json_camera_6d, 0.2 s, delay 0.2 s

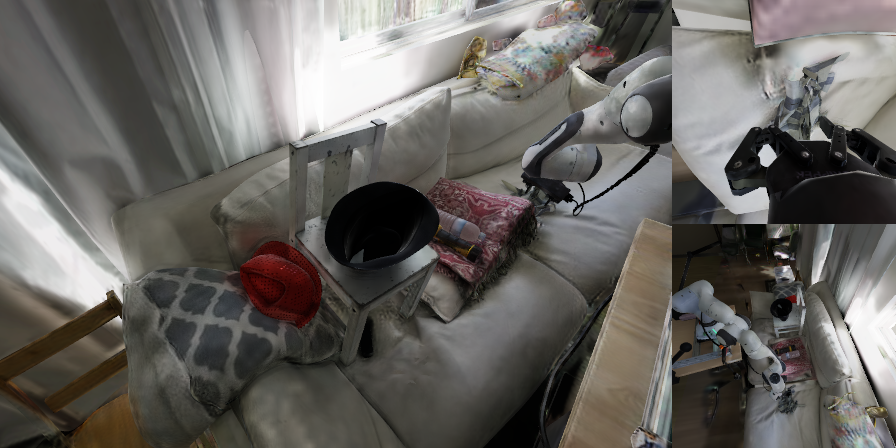R 729 -96 1179, 12 53 84, -61 -62 49, 70. Camera 843, -7 -72 -69
{"arm": {"position": [0.729, -0.096, 1.179], "rotation": [-0.780, 0.573, -0.252, -0.614, -0.621, 0.487], "gripper": 0.070}}

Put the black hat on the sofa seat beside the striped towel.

{"arm": {"position": [0.692, -0.151, 1.081], "rotation": [-0.661, 0.643, -0.387, -0.742, -0.485, 0.462], "gripper": 0.070}}
